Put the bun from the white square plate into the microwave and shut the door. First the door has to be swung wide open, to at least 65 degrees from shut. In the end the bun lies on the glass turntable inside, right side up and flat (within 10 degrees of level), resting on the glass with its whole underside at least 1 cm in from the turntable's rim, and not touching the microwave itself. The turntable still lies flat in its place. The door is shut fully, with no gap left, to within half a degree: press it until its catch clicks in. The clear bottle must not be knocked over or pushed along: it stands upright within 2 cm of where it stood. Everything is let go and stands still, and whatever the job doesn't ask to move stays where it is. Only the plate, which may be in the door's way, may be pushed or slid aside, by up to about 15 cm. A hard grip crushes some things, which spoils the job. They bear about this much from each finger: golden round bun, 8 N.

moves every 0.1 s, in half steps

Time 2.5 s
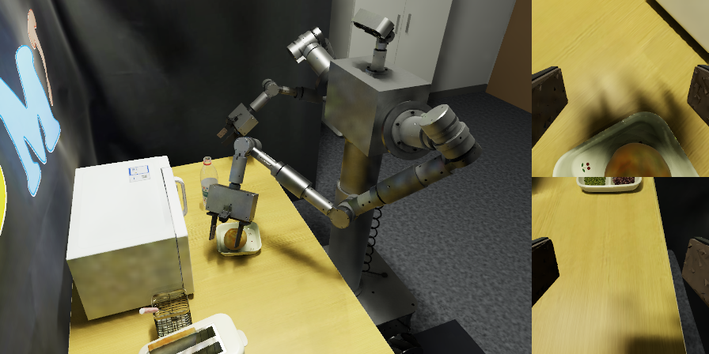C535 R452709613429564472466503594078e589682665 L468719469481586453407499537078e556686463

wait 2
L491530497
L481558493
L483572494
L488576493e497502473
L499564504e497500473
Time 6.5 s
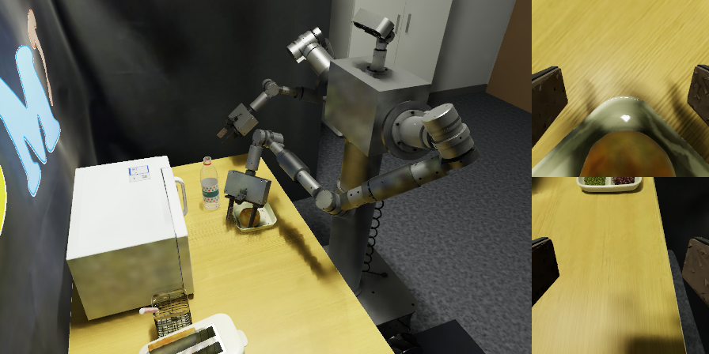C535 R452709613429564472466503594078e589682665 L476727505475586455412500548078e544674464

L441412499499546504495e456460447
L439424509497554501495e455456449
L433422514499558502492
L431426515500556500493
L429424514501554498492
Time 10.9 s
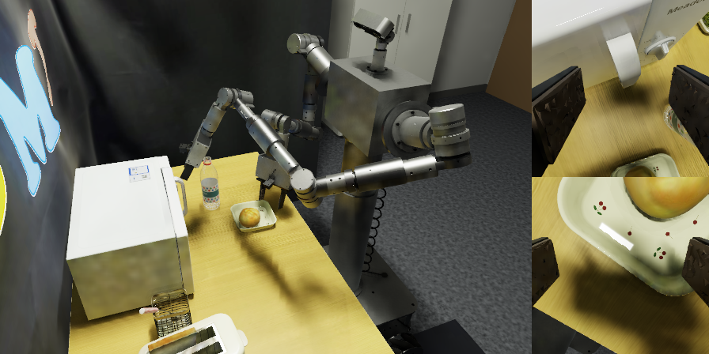C535 R505730531485597479420500560078e552701617 L434684515453588501502500600053e524646447

R494550500e465512532
R497540501
R499534502
R499520502502512501500
R500506504503522499500e489502500
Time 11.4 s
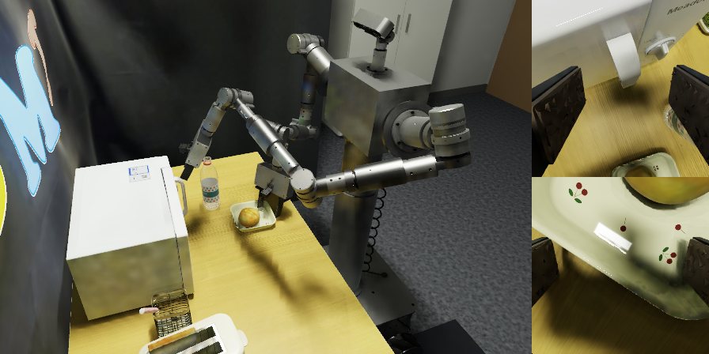C535 R504739532483597481424500565078e549703622 L434684515453588501502500600053e524646447

R502500501500524500500e488502498
R501498498499526502500
R504498495500528500500
R507500492500528500500e497498484
R509500486500528500500e488498485
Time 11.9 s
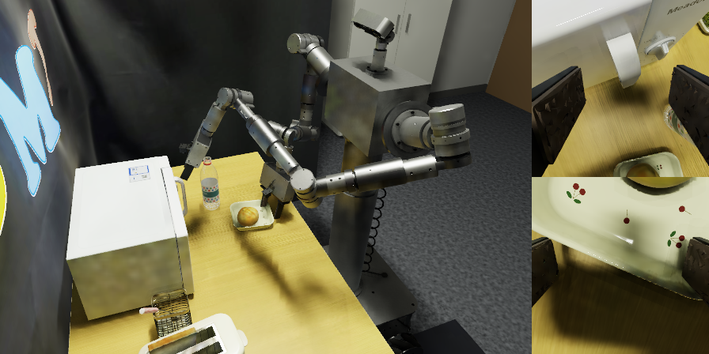C535 R505739531479597486444500583078e549702619 L434684515453588501502500600053e524646447

R509500482500526500500
R511498483500526500500
R511498481500528500500
R510500480500528500500e479496477
R509500482500528500500e465498481
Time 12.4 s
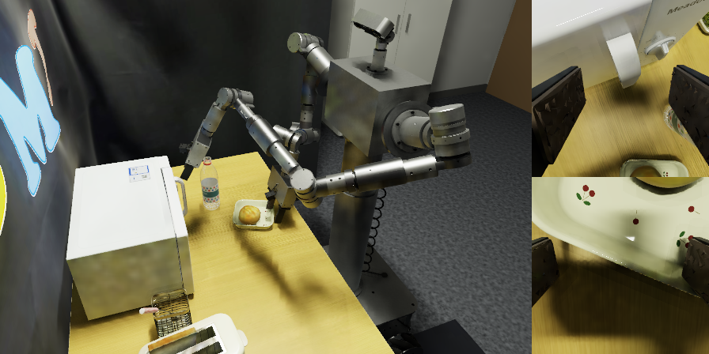C535 R508739525476597492468500595078e549701612 L434684515453588501502500600053e524646447

R504498482500526500500
R504498482500528500500
R506500483500528500500e482494474
R504498482500528500500e466494477
R502498482500526500500
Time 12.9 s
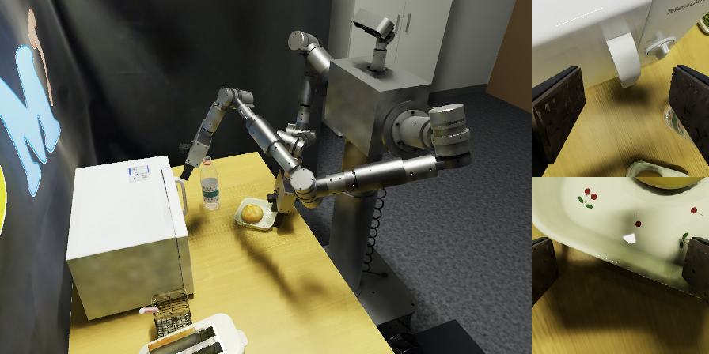C535 R508739522474597499494500600078e545699605 L434684515453588501502500600053e524646447

R500498489499514502500e478496485 Le499498502
R502498490500516500500e469496486
R503498486500520500500
R498498489500518500500
R498498493500510500500e480496490
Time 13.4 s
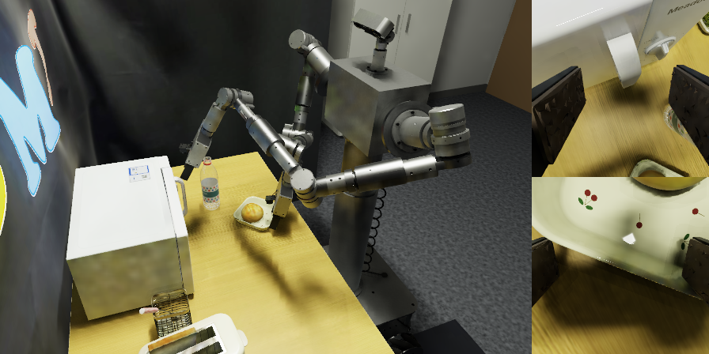C535 R508739519474597503511500599078e541697601 L434684515453588501502500600053e524646447

Re479500499
hold
hold
hold
R500492500500484500500 L495522502
R502484501500470500500 L490542505
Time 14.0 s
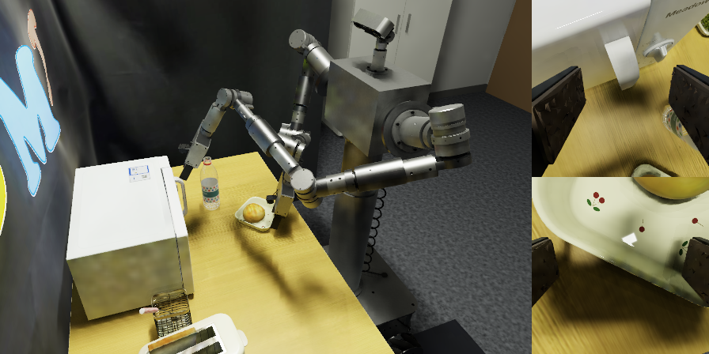C535 R508737518474597501504500600078e537697601 L433686515452588502502499600053e525646447

R502468505500470500500 L486550503498500499493
R503456510500472500500e445502512 L485552505498502499493
R500462530500464500500e435510538 L486542503500502500491
R493472553499454502500 L487534501500500500492
R494488573500448500500 L491518501500500500460
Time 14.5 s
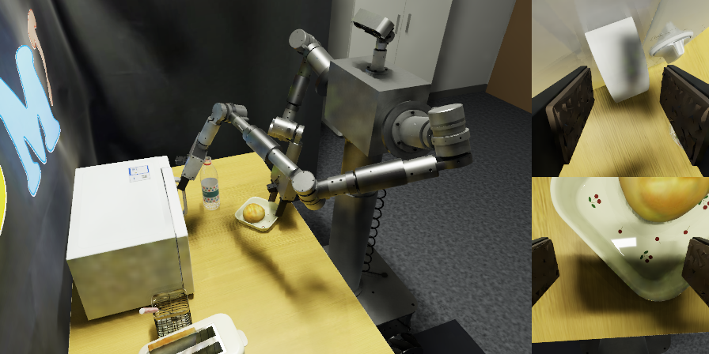C535 R509729526476597491467500594078e526700611 L429697515453588502502499600033e526649449

R494492579500446500500 L498504499500500500460
R490502584500446500500 L500500500500500500476
R491506582500446500500 L500500500500500500476
R491514571502450501500 L500500500499500502476
R491522559502456501500
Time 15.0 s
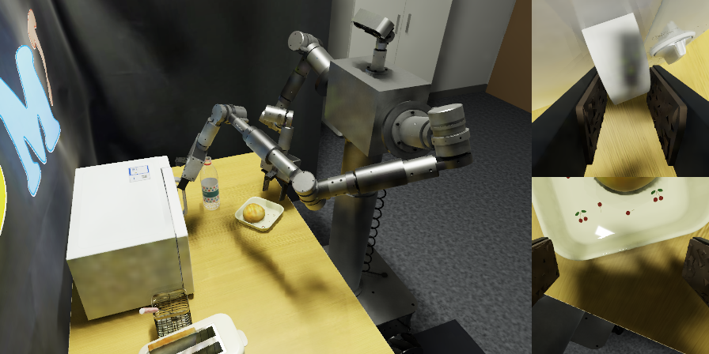C535 R507730546483597481426500567078e516702637 L429697515453588502501498600025e526650450

R489536541500464500500
R487544525500472500500
R488540510500482500500e499496538
R488532498500488500500e503498516
R488516485
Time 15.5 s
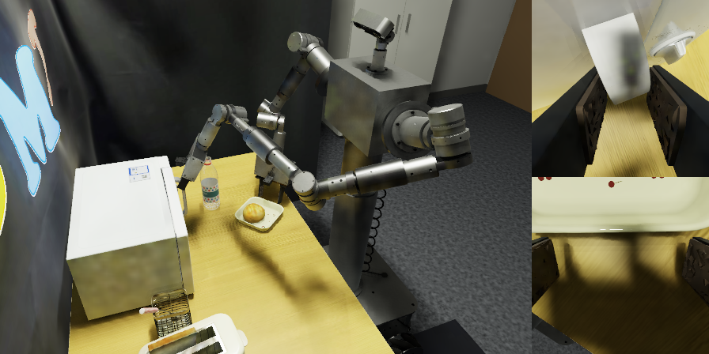C535 R504739550487597478414500551078e513700650 L429697515452588502501498600025e526650450

R486504480
R490500486
R498498495
hold
hold
L515500501500506500490
